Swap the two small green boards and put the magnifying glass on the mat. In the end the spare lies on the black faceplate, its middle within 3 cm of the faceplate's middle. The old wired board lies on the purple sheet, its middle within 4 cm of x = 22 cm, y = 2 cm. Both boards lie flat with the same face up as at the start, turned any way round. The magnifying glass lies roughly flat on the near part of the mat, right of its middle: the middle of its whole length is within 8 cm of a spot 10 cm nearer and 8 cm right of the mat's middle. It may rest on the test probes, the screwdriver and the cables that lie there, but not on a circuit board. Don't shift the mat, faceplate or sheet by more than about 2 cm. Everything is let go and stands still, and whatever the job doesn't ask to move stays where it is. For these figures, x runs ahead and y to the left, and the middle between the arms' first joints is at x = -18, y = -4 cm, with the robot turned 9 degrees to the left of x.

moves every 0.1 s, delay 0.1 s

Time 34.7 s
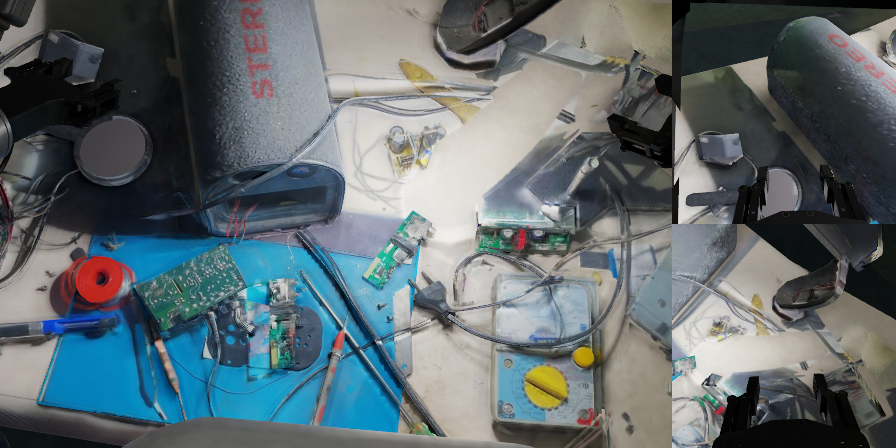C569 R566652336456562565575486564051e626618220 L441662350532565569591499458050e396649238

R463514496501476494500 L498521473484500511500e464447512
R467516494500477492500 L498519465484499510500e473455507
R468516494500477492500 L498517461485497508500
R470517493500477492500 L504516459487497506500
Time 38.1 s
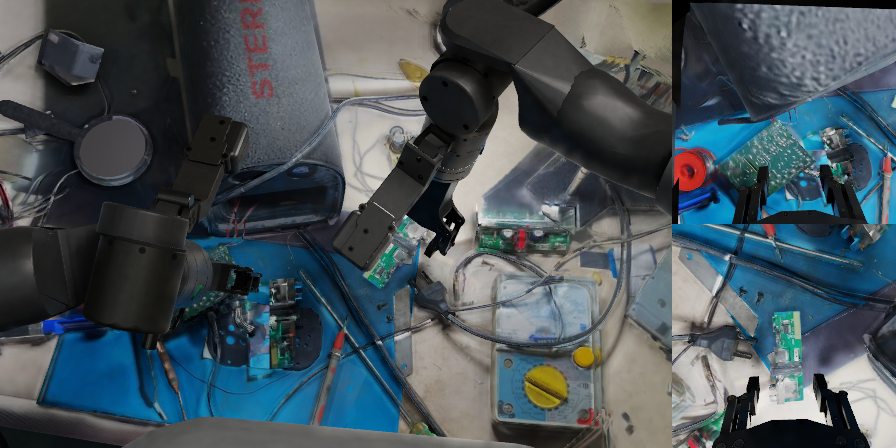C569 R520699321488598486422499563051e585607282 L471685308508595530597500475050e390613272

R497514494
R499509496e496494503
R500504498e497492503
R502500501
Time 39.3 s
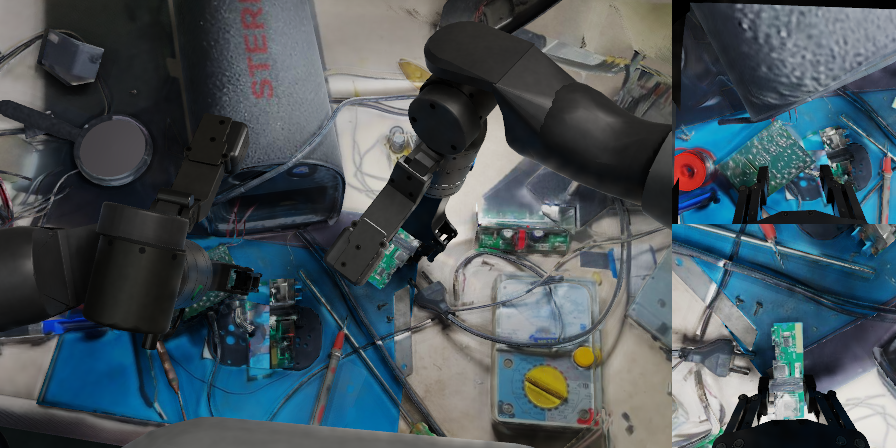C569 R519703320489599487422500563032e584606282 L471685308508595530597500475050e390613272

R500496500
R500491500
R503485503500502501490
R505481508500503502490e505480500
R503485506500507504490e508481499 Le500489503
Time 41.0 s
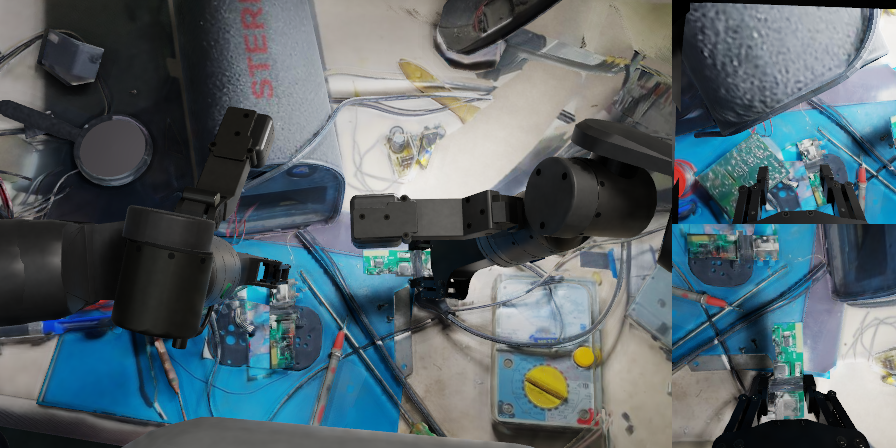C569 R522690310461591514503487599032e613608260 L480682310512593534597496476050e395609279

R518495484497523503490 L531511487500499497500e525506521
R519495485497523503490 L519520480498497500500e522506517
R520496486497523502490 L509523479497497502500
R521497488496523501490 L496527479496496504500
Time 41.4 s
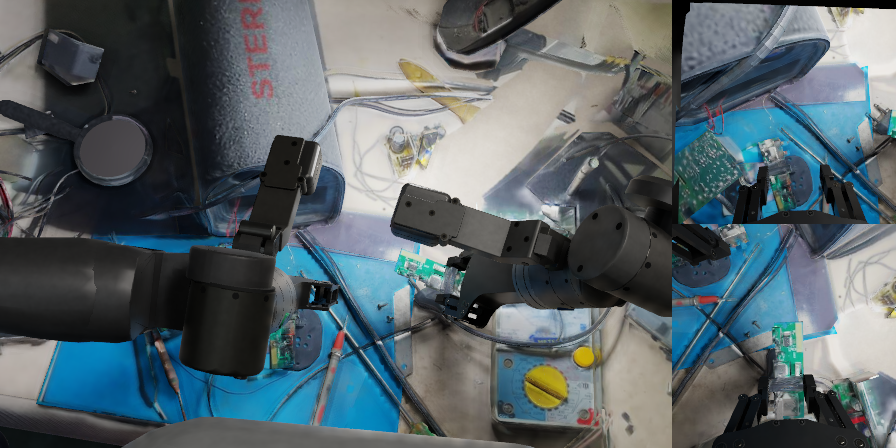C569 R530688304464590524538491592032e620613248 L491687304514593534598493479050e403612286

R522499489495523501490 L486528482496494506500
R523501492495522501490 L486526488497495505500
R523503493494520500490e506497486 L490523493498497503500e505500503
R518503496495516499490e505492493 L494519497e505496505
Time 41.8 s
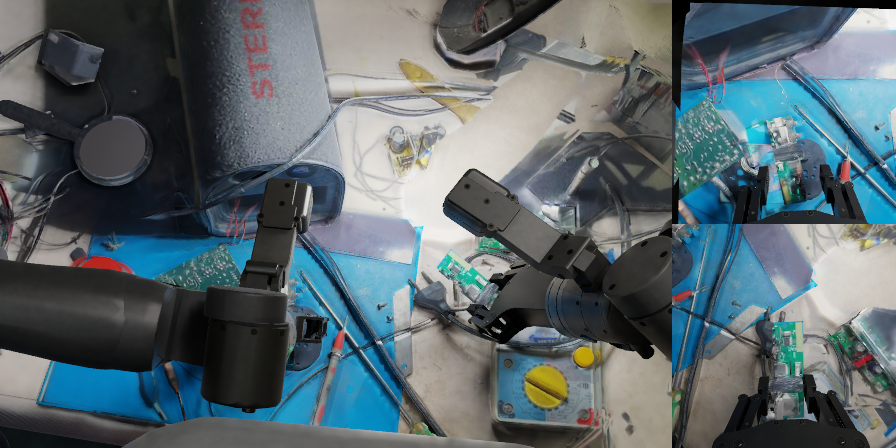C569 R539688300472592528566498575032e623617238 L486698299506595531599499486050e406616287

R515502499497512499490 L497514501
R507501499499506500490 L500507501
R503501500 L500502499
hold
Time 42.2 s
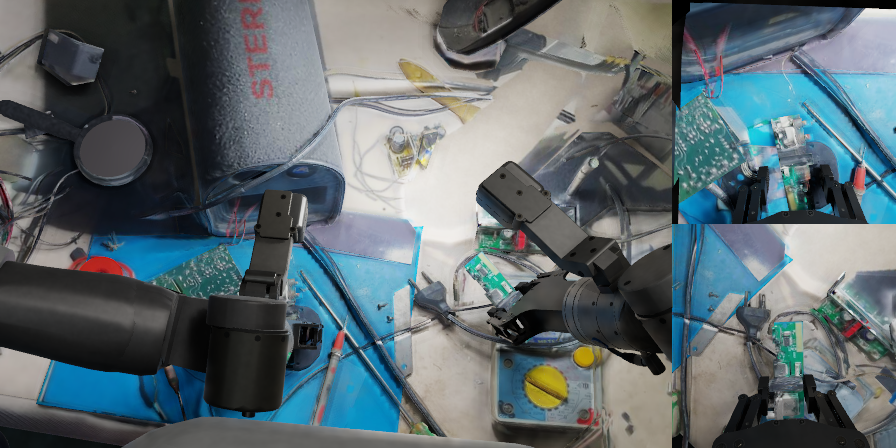C569 R544689300476593528576500565032e624615236 L485702298504595531599500487050e407615287

hold
hold
L500501500500500500460
L500501500500500500460
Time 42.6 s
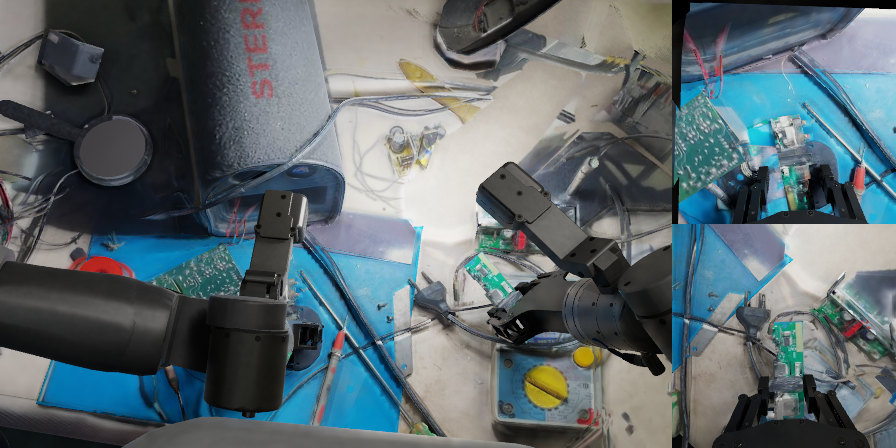C569 R544689299476593528576500564032e624615236 L485702298504595531599500487044e407615287

L500500500500500500463
L500500500500500500476
L500500500500500500476
L500500500500500500476
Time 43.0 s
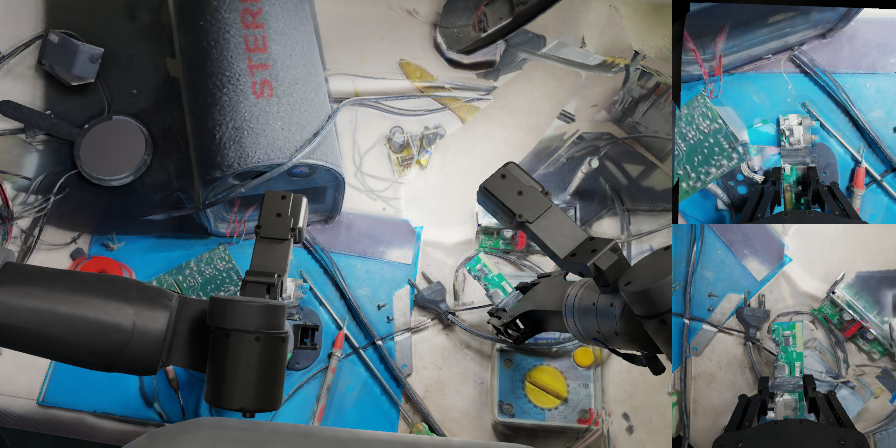C569 R544689300476593528576500564032e624615236 L485702298504595531599500487025e407615287

L500488500
L501477500
L508474507503503499490
L512477509504506499490
L522485512504510498490e512485511
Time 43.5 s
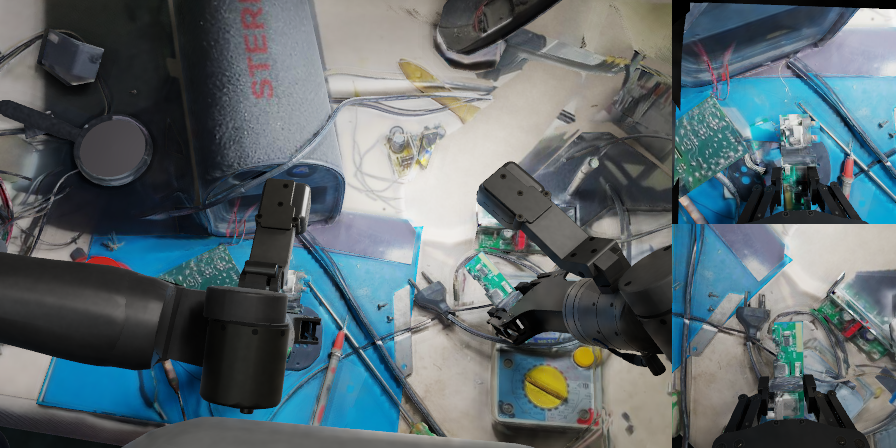C569 R544689300476593528576500564032e624615236 L486695299505595532599500485025e407612288

L531491516505514498490e518487514
L536499516502513497490
L542503513498511495490
L537504521497507496490
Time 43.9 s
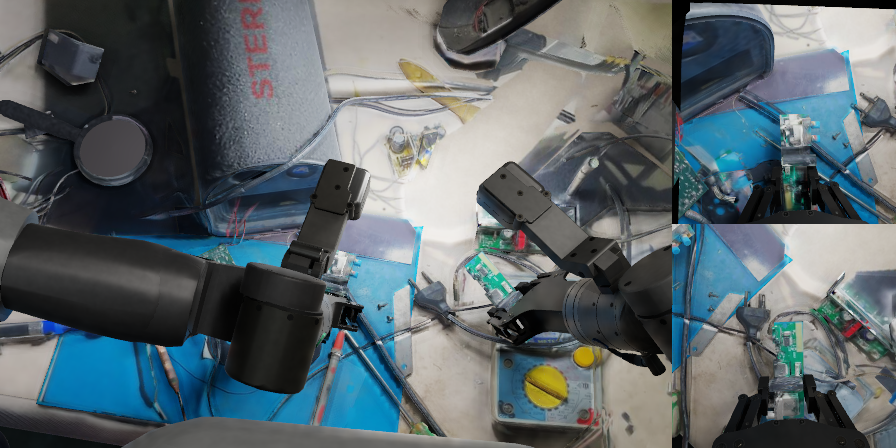C569 R544689300476593528576500564032e624615236 L502693304517593532594495465025e415609293

L529504528498505497490
L515506532499505502490
L505509532500506506490
L502513526501504506490e514510504
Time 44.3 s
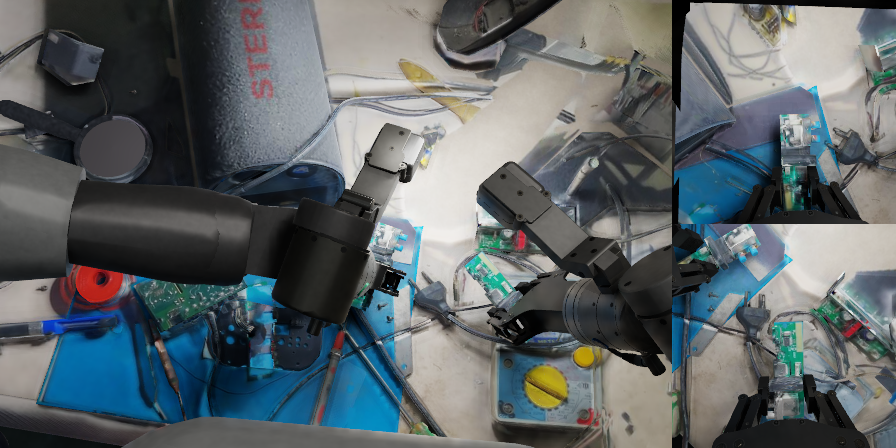C569 R544689300476593528576500564032e624615236 L509696314518594528591495458025e421610296

L500517519501502505490e511515501
L503516509
L504512507
L502507503
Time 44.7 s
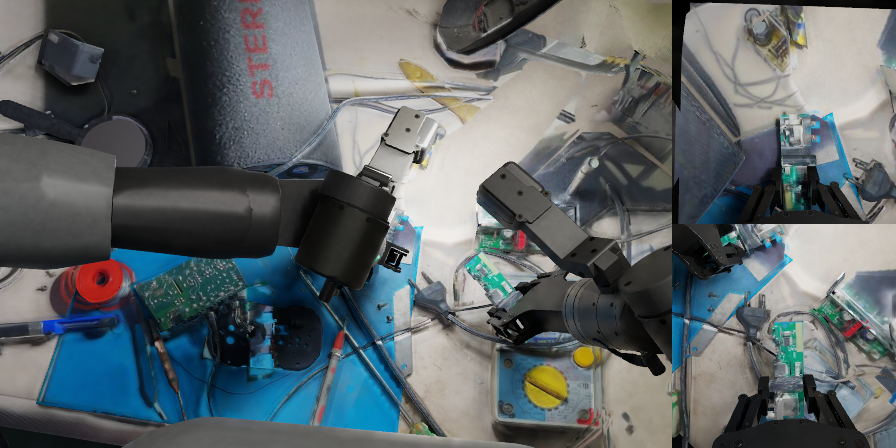C569 R544689300476593528576500564032e624615236 L510701321514595528590500456025e426613297

L500503500
hold
hold
L501500500500501500523
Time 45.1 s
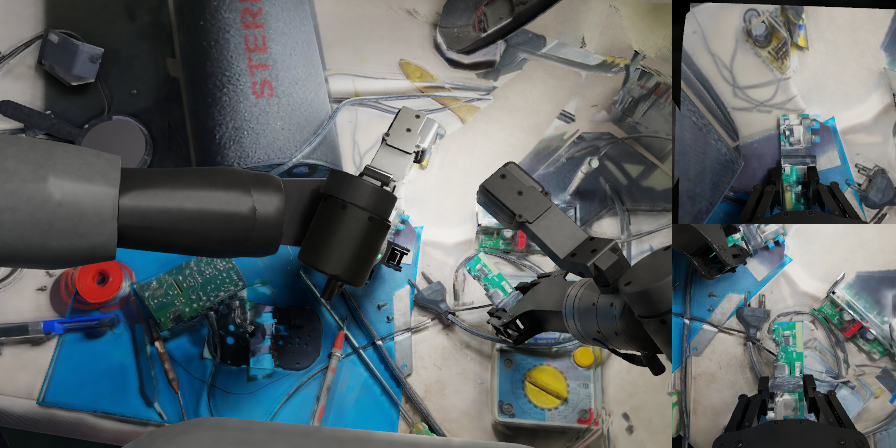C569 R544689300476593528576500564032e624615236 L510702321514595528590500456025e426614297

L501499500500501500523
L498488496500501500519
L495478493500501499505
Re501490505 L488472490501507495500e469492490
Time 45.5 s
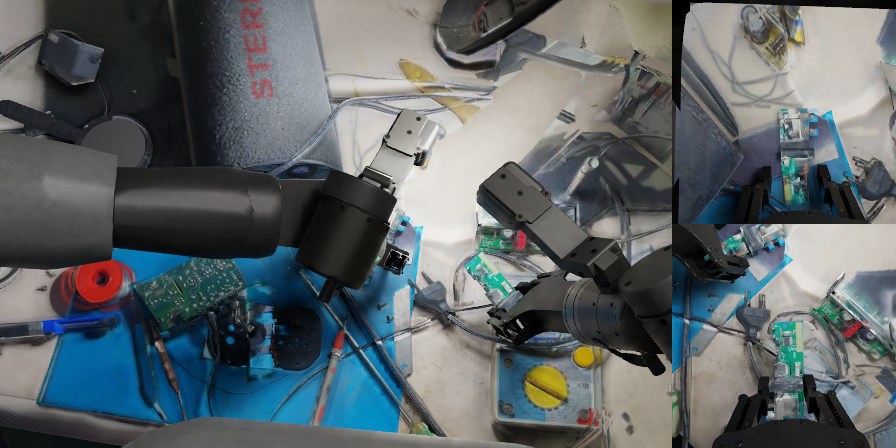C569 R544689300476593528576500564032e624615236 L509700319514595527589500454046e424613296

Re501489506 L482472486501512493500e455492482
L469471481501515491500
L462468478502518489500
L455472482502515491500
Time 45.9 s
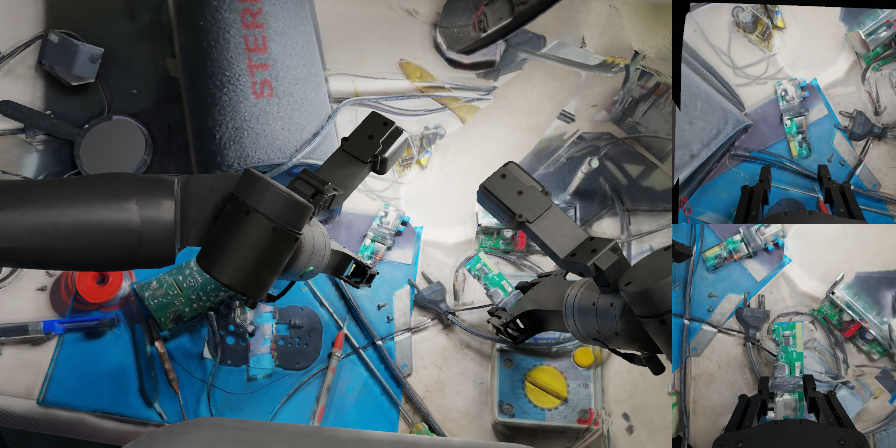C569 R544688300476593528576500564032e625612237 L500689313530592524577491437046e406608287

L455476485502513493500
R487497500500495501490e497495512 L455484490501511496500
R474494501501490502490e493496520 L455491492500508497500
R459494503502483501490 L457499494500507498500
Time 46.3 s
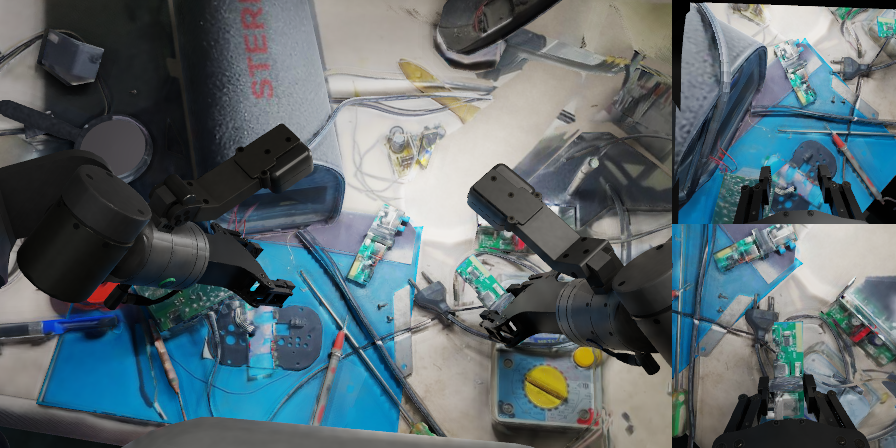C569 R540688299474593527573501568032e623612241 L482681307543589518562486423046e384603266

R448498501500478501490 L457505495499506500500
R444502498499475499490 L457511497498506501500
R448506498499475497490 L457513502499507502500
R450508495498475495490e455484555 L459513509499508502500
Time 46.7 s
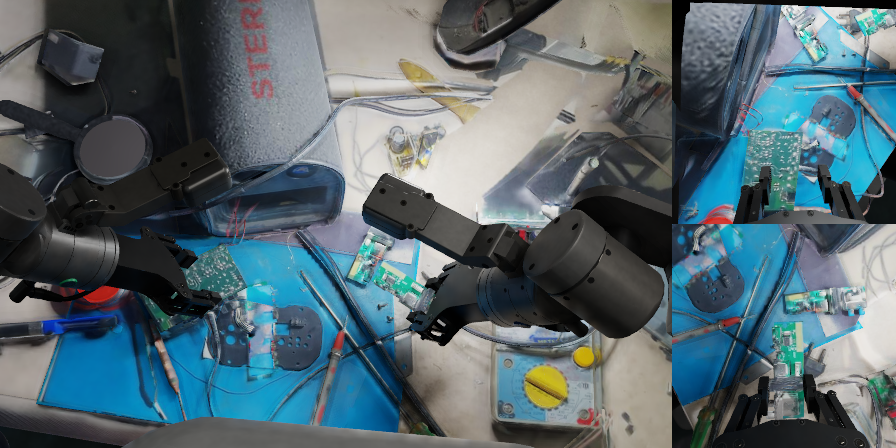C569 R519688299466593516547502588032e613613257 L465684305544589511551485416046e377601252

R453509495499475492490e447474555 L461511515500509503500
R454509499501475490490 L464507528502511503500
R453510499500476490490 L468503536503513503500
R458511501501480491490 L469500546504518504500
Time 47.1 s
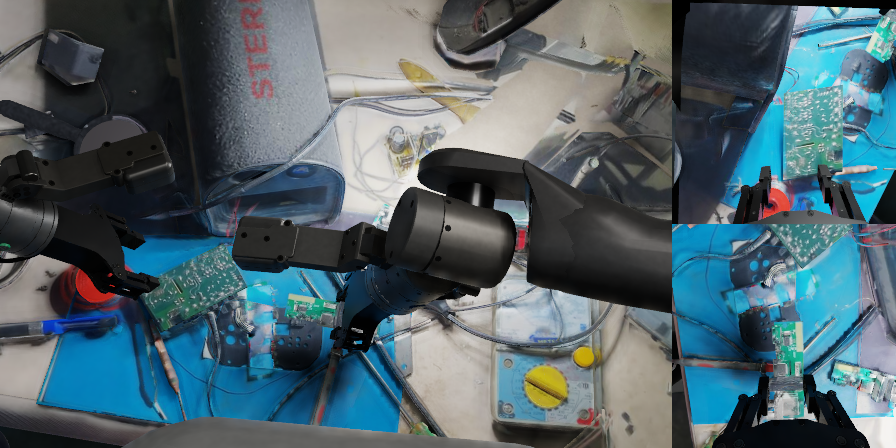C569 R499692296473596502513502599032e592606278 L450688313542591505537488408046e377600251

R464512505503483492490e434472522 L468499552505521505500e513508534
R476516504502489494490e452481512 L467499554505522506500e517509537
R489518507502494496490 L469501551504522506500
R496518504 L468501549504522508500
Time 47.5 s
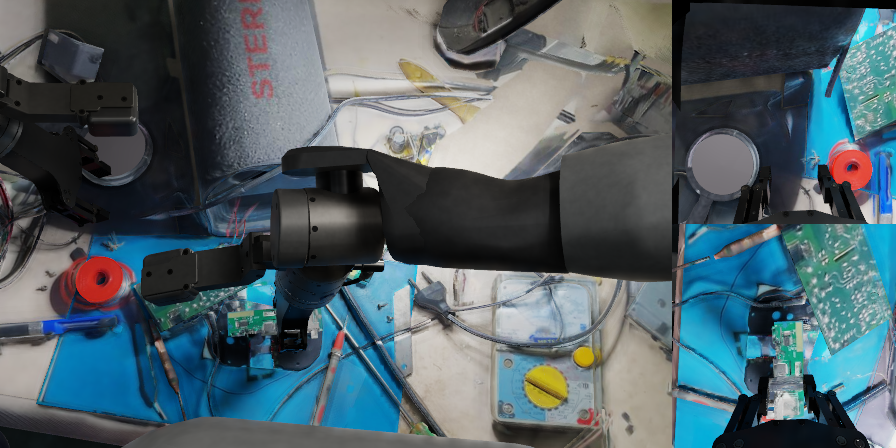C569 R486697297482598498492500600032e570599287 L437688333535594498505496400046e383602264

R499516500 L467500547504522508500
R500509499 L468501542503521508500
R500503500 L469503538503520509500
Re495494501 L477506528502515507500
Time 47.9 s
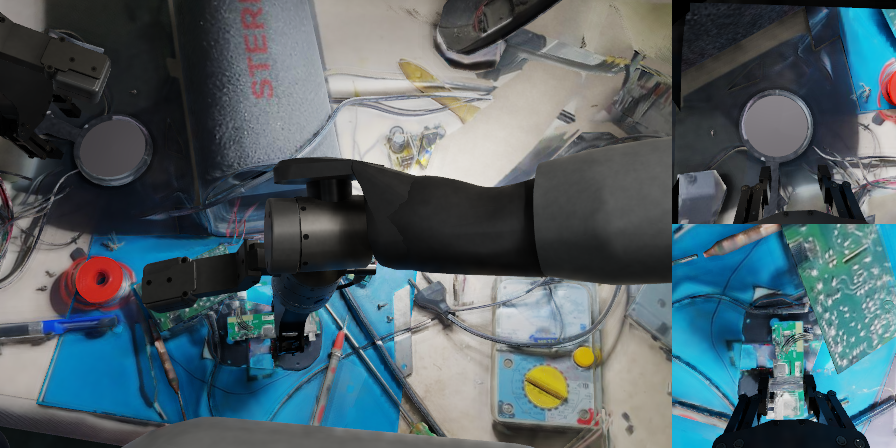C569 R485702297483598498490500600032e567600287 L424689351522597493471500404046e394603279

Re495493501 L484507520502510505500
R501500503 L491506509501505503500e512495511
L498502503e505493505
L497499501
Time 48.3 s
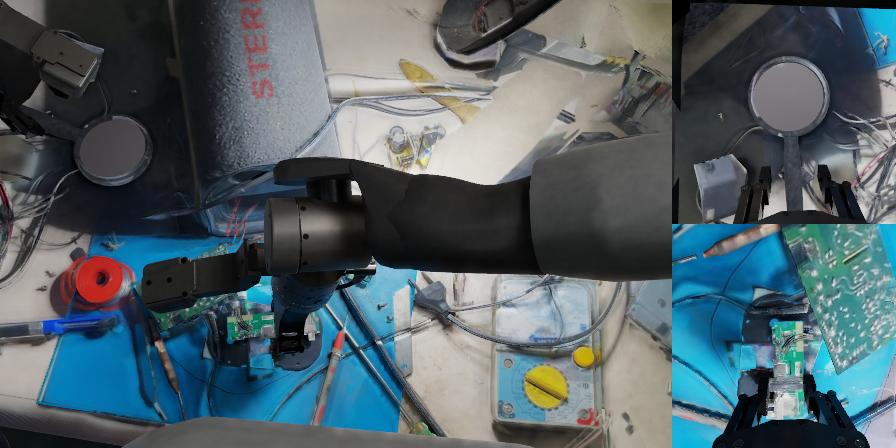C569 R485702298483598498490500600032e566599288 L419692358516598493459500409046e401603285

hold
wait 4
R500500500500500500519 L502504500500500499496
R500499500500500500519 L503509500
R501489500500500500516 L503516498
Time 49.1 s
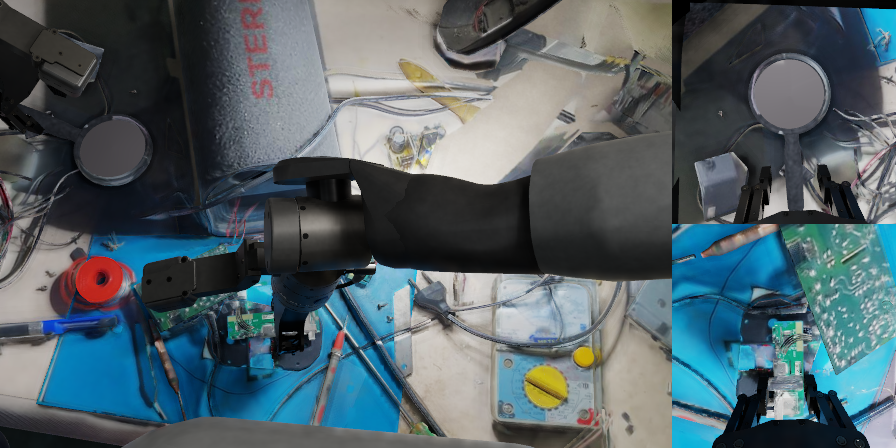C569 R485702298483598498491500600040e566598288 L419692358516598493459500409044e402603286

R503479501 L503521498
R514475504500502500500 L502521497499501500500e507503505
R524476506500503500500 L501520497e508502506
R540478508500505500500 L498514499
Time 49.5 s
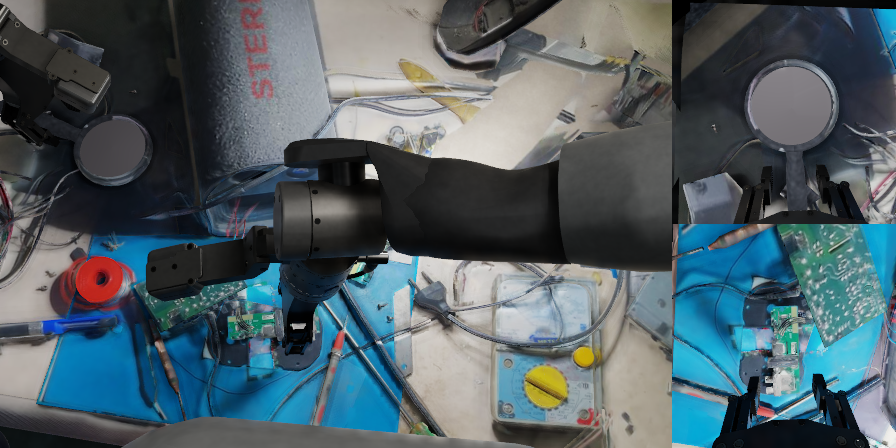C569 R489695299483599499492500600050e571593286 L420700358517598493459500409043e404605287

R551478508500507500500e544472486 L499511499
R559483507499509500500e548474480 L500507499
R561487508500509499500 L500504499
R560492503500509499500 L500501499
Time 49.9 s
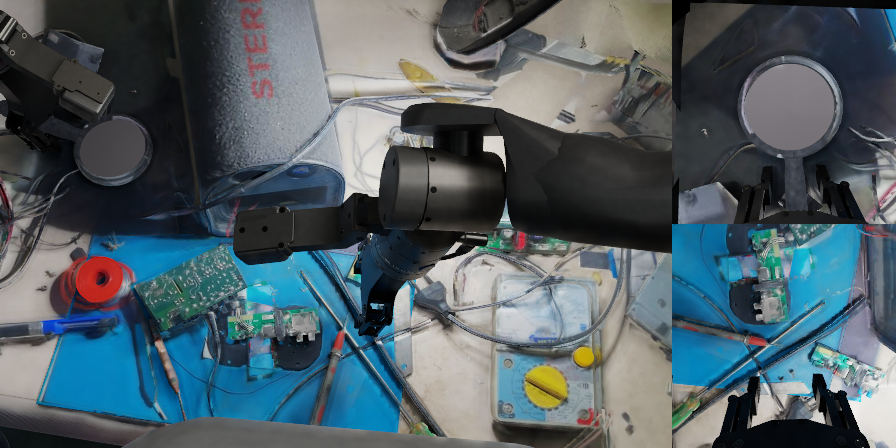C569 R510687301483598500503501600050e588584280 L420703358516598493458500409043e405606288

R557494501501509500500
R546496499501508500500 Le502493502
R534497498500507500500 Le503492503
R517498498500503500500
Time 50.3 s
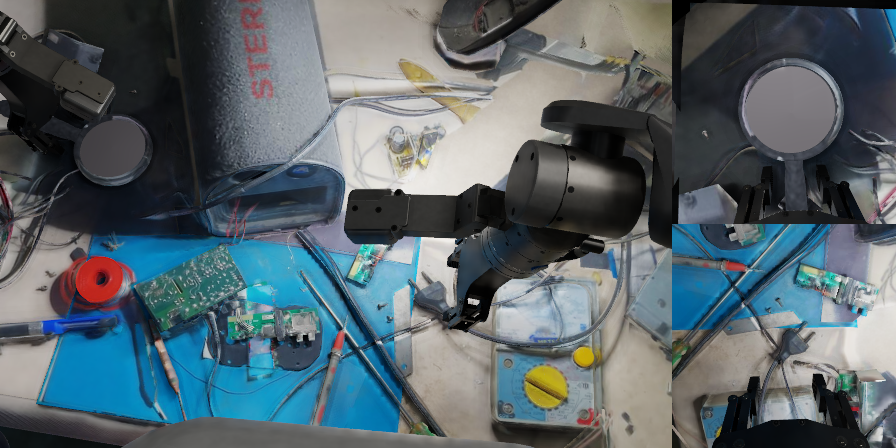C569 R531685302483599503515499599050e604581269 L420703358517598493459500409043e405605288

R505500499
hold
hold
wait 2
L501500500500500500460
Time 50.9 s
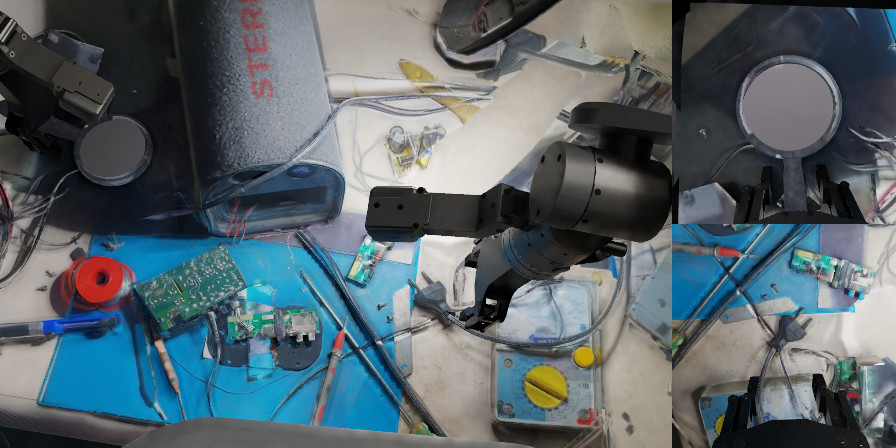C569 R534685302483599504517499599050e607580267 L420703357516598492458500409043e406604289

L501500500500500500460
L500500500500500500471
L499500500500500500482
L500500500500500500482
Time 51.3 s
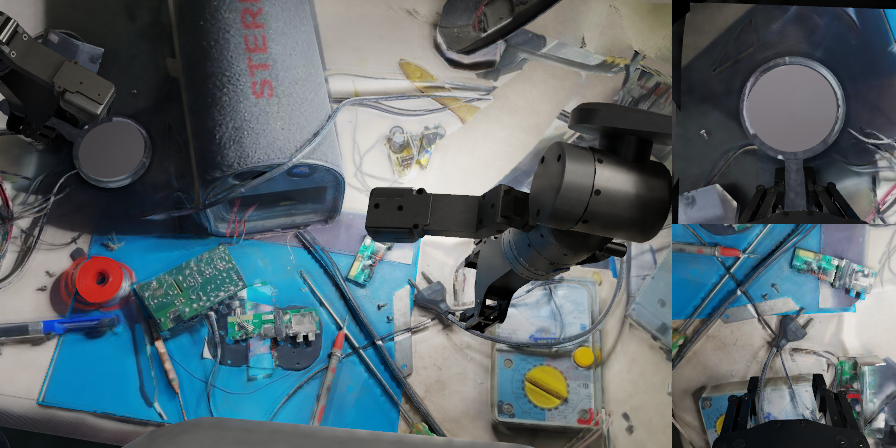C569 R534685302483599504517499599050e607580267 L420703357516598492458500409019e406604289

L499500500500500500482
L500488501
L500475502
L500468500
L501467496
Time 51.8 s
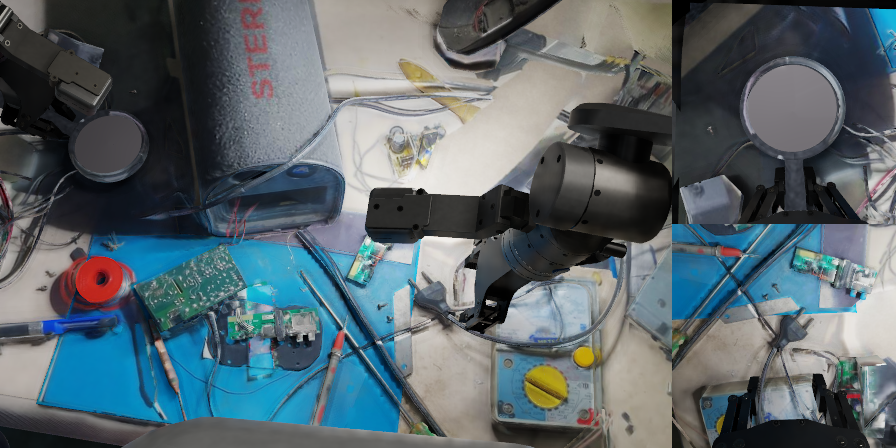C569 R534685302483599503517499599050e607580267 L420698357516598492458499409019e404601288

L501471482500501497490
L501475472500502495490
L503476457500502495490e466479463
L508475448499502495490e465481455
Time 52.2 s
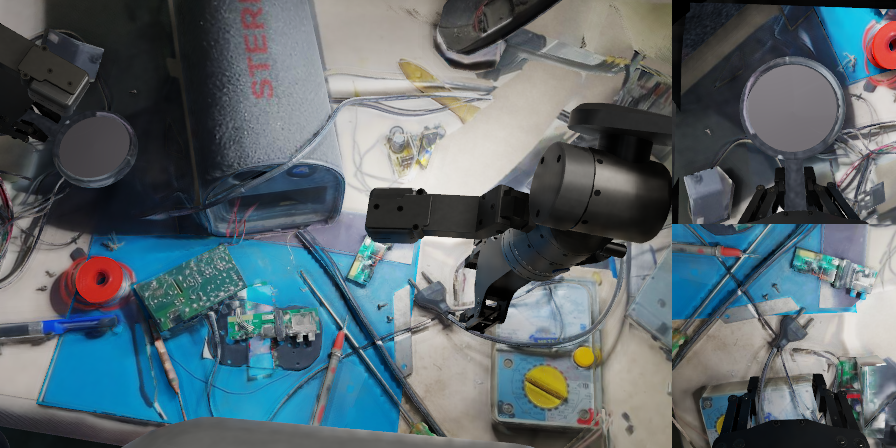C569 R534685302483599503517499599050e607580267 L421687348520598491456501410019e394594279

L514479443498502495490
L520484444498502494490
L531491447497502496490
L538497452497501498490
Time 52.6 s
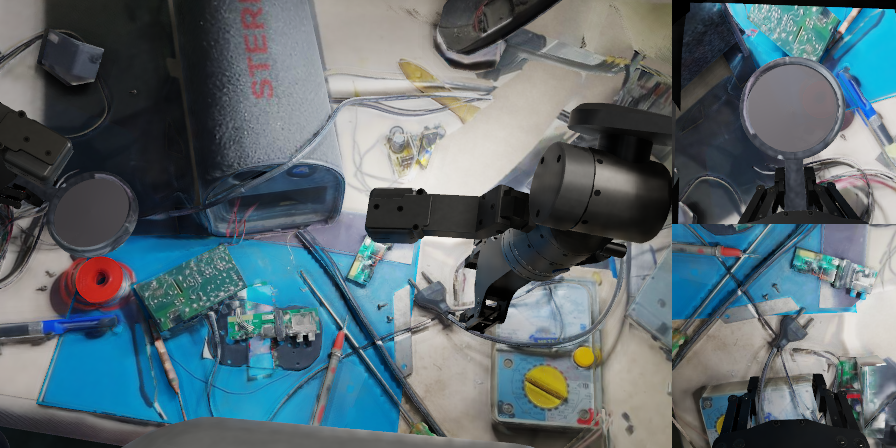C569 R534685302483599503517499599050e607580267 L427680325526596487454501411019e382591263

L547500459497501499490
L550502464497500500490
L553504465497500501490
L553506465497499502490
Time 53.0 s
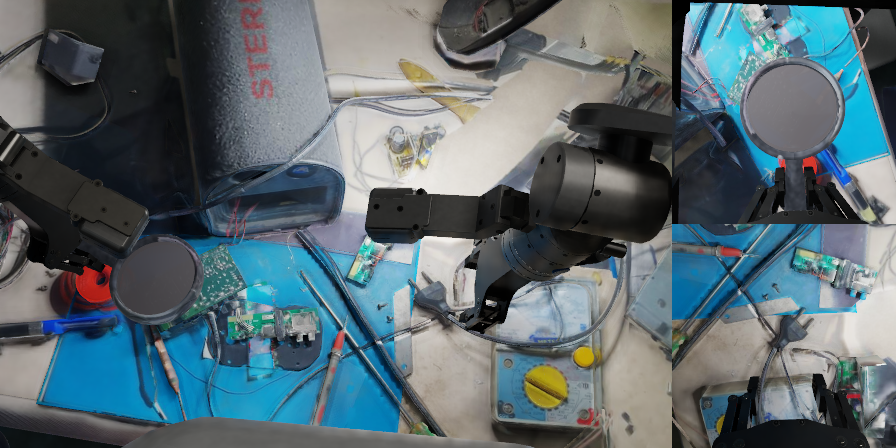C569 R534685302483599503517499599050e607580267 L446680309527595483455497411019e381591260

L551508463498499503490
L550509463499499503490
L548511462500498503490
L546512463502498504490
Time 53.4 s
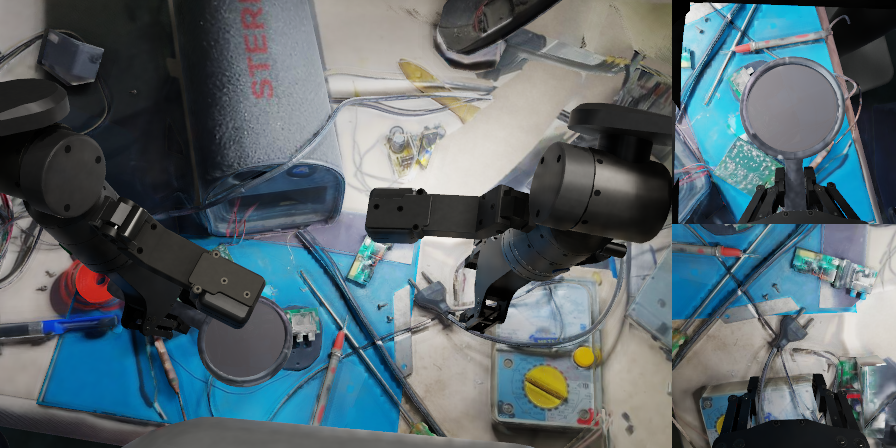C569 R534685301483599503517499599050e607580267 L467684294524596483460494409019e387590269

L539515470503496505490
L533517478503494505490e524525530
L523518484504493503490e518530521
L518518486504494501490
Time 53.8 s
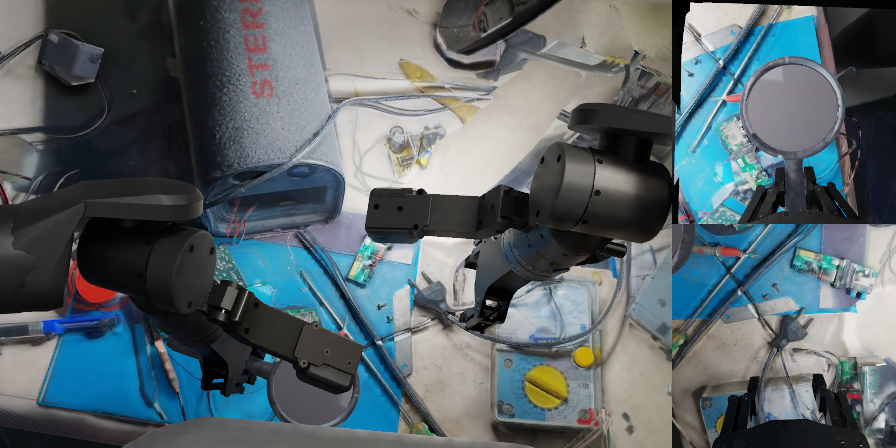C569 R534685301483599503517499599050e607580267 L481690284518598491469497405019e396596281

L509519489502496502490
L506519492501498501490
L503517496
L501514498
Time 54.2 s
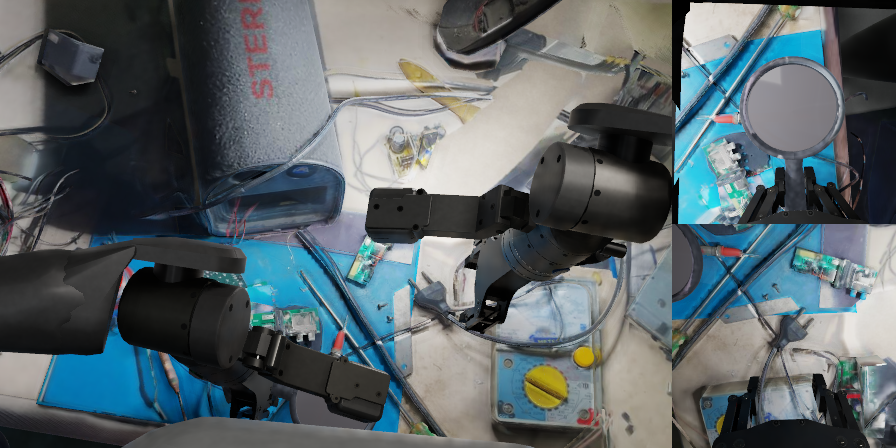C569 R534685301483599503517499599050e607580267 L485698280517598496474500403019e400604285

L500508500e504496504
L499503500e503494504
L499500503
L500500502
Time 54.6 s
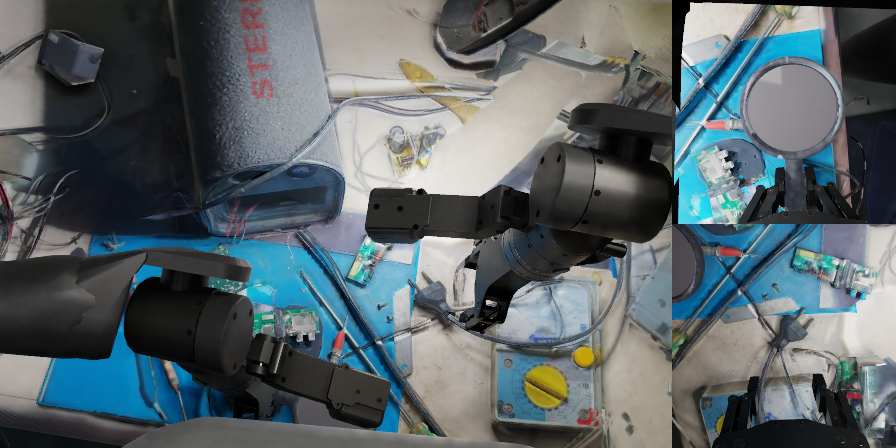C569 R534685301483599503517499599050e607580267 L485700280517598495474500403019e401605285

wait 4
L500500501500499500524
L500499501500500500524
L499490501500500500520
L499481503500501500505
